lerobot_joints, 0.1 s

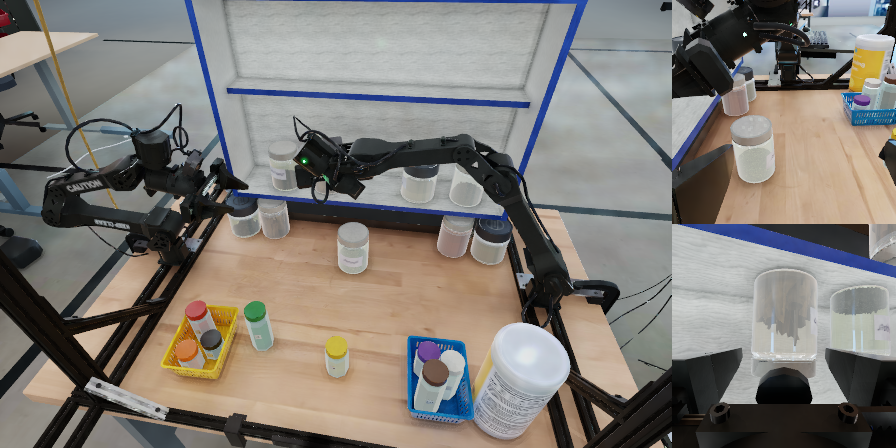R joints -3 127 115 -39 57 46, 172 63 234, 86 29 -42, -33 94 -2, 80. L joints 5 9 23 -24 5 1, -1 239 257, -1 -98 -18, -100 1 1, 79. Camera -604 -89 740, 74 14 -66, 16 -99 -2
{"right_j1.pos": -3.1, "right_j2.pos": 127.1, "right_j3.pos": 114.5, "right_j4.pos": -38.9, "right_j5.pos": 56.7, "right_j6.pos": 45.6, "right_grip.pos": 100, "left_j1.pos": 4.7, "left_j2.pos": 9.4, "left_j3.pos": 23.0, "left_j4.pos": -23.7, "left_j5.pos": 4.6, "left_j6.pos": 1.1, "left_grip.pos": 99}

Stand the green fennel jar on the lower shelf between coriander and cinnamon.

{"right_j1.pos": 1.0, "right_j2.pos": 125.1, "right_j3.pos": 118.0, "right_j4.pos": -49.7, "right_j5.pos": 59.0, "right_j6.pos": 52.2, "right_grip.pos": 100, "left_j1.pos": 4.7, "left_j2.pos": 9.4, "left_j3.pos": 23.0, "left_j4.pos": -23.7, "left_j5.pos": 4.6, "left_j6.pos": 1.1, "left_grip.pos": 100}
